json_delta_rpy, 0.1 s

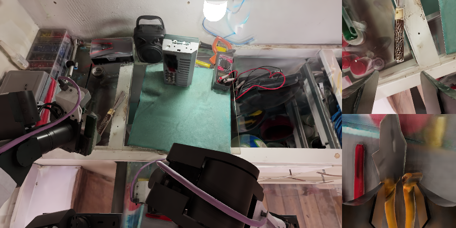R 85 23 -153, -3 54 -84, 100 1 -2, 45. L 244 232 65, 58 -25 -77, -38 -92 1, 66. Camera 77 -7 568, 41 1 -91, 1 -100 0

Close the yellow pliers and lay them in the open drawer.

{"right": {"position": {"x": -0.1, "y": 0.0, "z": -1.2}, "grip": 0.00}}
